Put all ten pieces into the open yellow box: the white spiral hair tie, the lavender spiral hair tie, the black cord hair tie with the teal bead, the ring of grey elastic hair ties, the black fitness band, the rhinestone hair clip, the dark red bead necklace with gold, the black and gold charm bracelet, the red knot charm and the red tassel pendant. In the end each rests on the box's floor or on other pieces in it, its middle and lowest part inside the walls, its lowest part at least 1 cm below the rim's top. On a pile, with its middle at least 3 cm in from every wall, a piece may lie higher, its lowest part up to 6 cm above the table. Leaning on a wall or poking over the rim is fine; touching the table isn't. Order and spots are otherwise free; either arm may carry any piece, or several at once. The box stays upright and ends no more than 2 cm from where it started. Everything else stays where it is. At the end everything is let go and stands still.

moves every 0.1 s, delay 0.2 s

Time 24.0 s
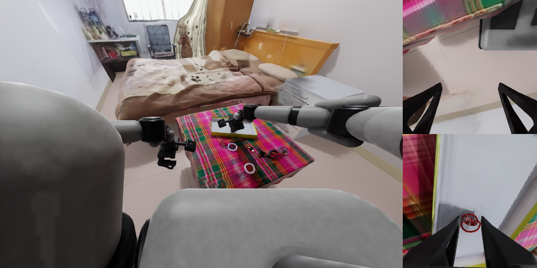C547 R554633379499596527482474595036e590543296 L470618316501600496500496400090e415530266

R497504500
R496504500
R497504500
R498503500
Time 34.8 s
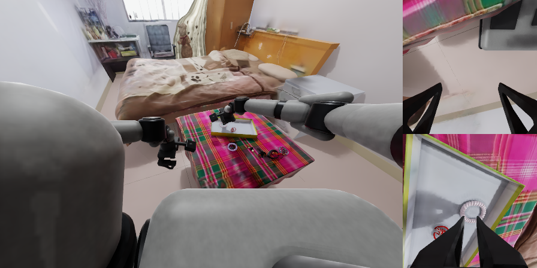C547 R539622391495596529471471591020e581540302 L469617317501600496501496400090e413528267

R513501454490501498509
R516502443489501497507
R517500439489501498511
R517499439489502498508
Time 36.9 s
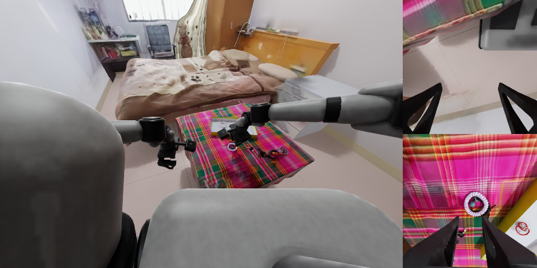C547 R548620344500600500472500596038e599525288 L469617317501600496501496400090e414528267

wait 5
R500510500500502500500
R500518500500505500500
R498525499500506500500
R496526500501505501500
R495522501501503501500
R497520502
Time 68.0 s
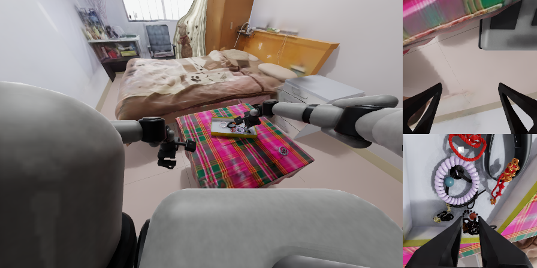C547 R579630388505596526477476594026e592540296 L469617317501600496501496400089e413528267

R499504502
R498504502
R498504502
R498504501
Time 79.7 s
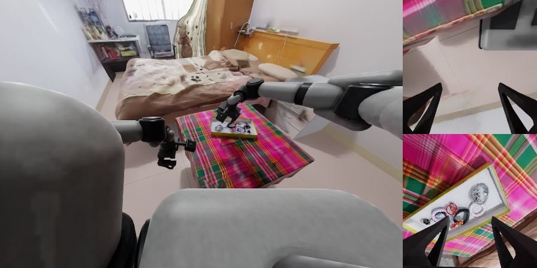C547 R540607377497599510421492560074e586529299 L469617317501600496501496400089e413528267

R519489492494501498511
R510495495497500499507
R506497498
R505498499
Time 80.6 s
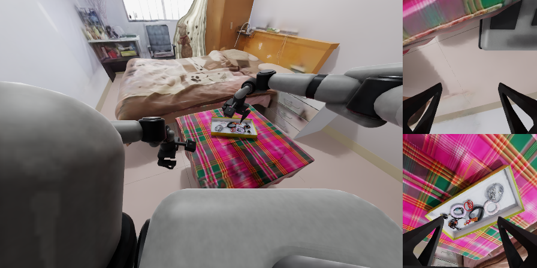C547 R547602373499600500421499561089e588526297 L469617317501600496501496400089e413528267

hold
hold
hold
hold
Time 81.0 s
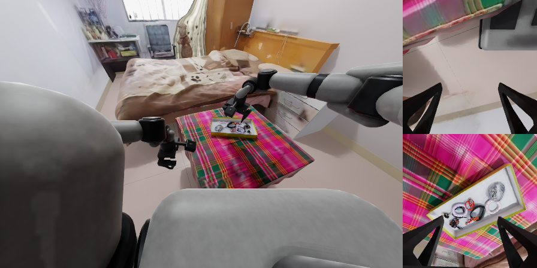C547 R548602373500600500421500561089e588525297 L469617317501600496501496400089e413528267

hold
hold
hold
hold
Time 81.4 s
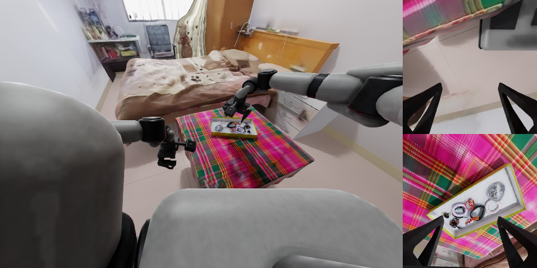C547 R548602373500600500421500561089e589525297 L469617317501600496501496400089e413528267

hold
hold
hold
hold
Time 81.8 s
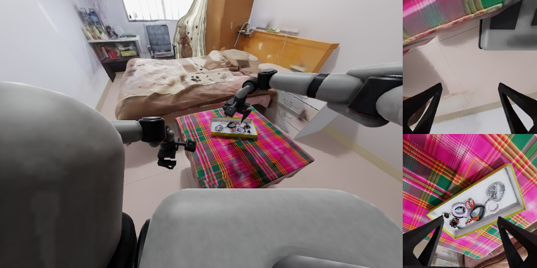C547 R548602373500600500421500561089e589525297 L469617317501600496501496400089e413528267

hold
hold
hold
hold
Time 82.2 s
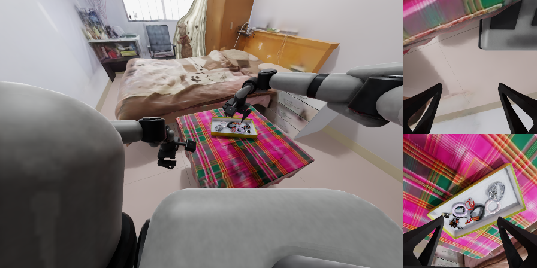C547 R548602373500600500421500561089e589525297 L469617317501600496501496400089e413528267

done
